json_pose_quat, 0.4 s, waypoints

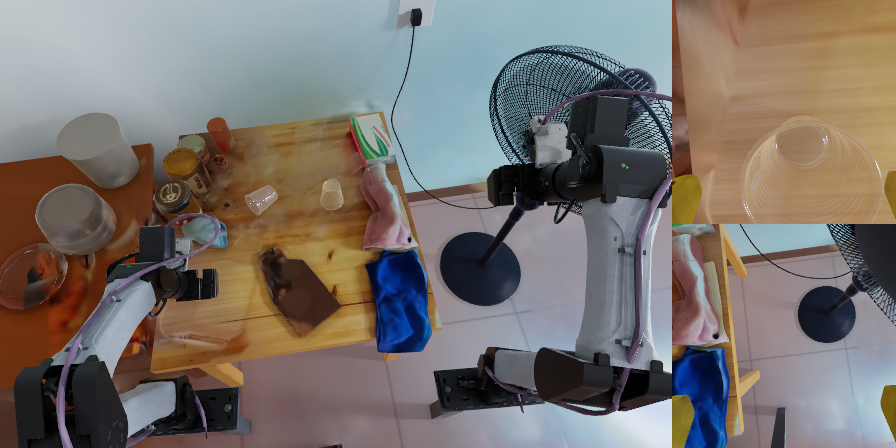R 281 -353 303, 51 0 -86, 0 -100 -1, 94. L 252 317 42, 32 5 -95, 2 -100 -4, 94. Camera -99 -6 903, 49 -2 -87, -7 -100 -2
{"right": {"position": [0.281, -0.353, 0.303], "rotation": [0.002, -0.964, 0.003, -0.265], "gripper": 0.094}, "left": {"position": [0.252, 0.317, 0.042], "rotation": [0.023, -0.987, -0.006, -0.161], "gripper": 0.094}}

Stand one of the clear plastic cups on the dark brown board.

{"left": {"position": [0.258, 0.310, 0.033], "rotation": [0.002, -0.985, -0.001, -0.175]}}
